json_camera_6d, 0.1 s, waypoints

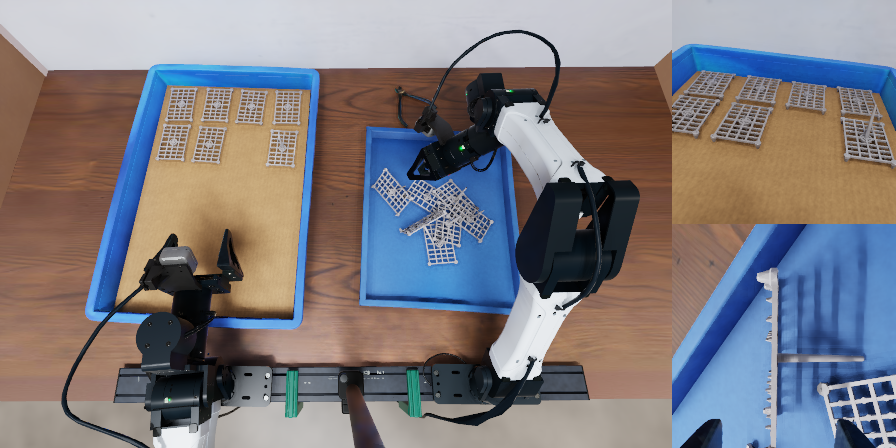R 173 -111 769, -57 27 77, 70 -32 63, 36. L -232 27 624, -3 -91 41, 99 -7 -8, 92. Camera 794, 0 -34 -94
{"right": {"position": [0.173, -0.111, 0.769], "rotation": [-0.421, -0.907, 0.010, 0.704, -0.320, 0.634], "gripper": 0.036}, "left": {"position": [-0.232, 0.027, 0.624], "rotation": [-0.099, -0.401, -0.910, 0.995, -0.070, -0.078], "gripper": 0.092}}

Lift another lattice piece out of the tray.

{"right": {"position": [0.153, -0.088, 0.788], "rotation": [-0.432, -0.902, 0.003, 0.699, -0.333, 0.633], "gripper": 0.036}, "left": {"position": [-0.232, 0.027, 0.624], "rotation": [-0.099, -0.400, -0.911, 0.995, -0.070, -0.077], "gripper": 0.092}}
